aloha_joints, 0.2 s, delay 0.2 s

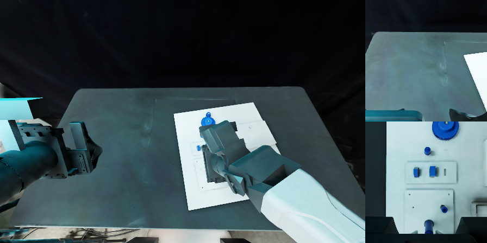R joints 29 101 75 -43 6 19, 321 -76 80, 36 8 -93, 16 -99 -2, 29. L joints 1 72 72 -41 -1 0, 338 258 233, 75 2 -67, 2 -100 -1, 74. Camera 232 14 552, 51 3 -86, 1 -100 -2
[0.014, 1.260, 1.252, -0.718, -0.009, 0.003, 1.00, 0.503, 1.765, 1.309, -0.751, 0.103, 0.329, 0.39]

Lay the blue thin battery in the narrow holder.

[0.014, 1.260, 1.252, -0.718, -0.009, 0.003, 1.00, 0.386, 1.687, 1.348, -0.834, 0.072, 0.229, 0.39]
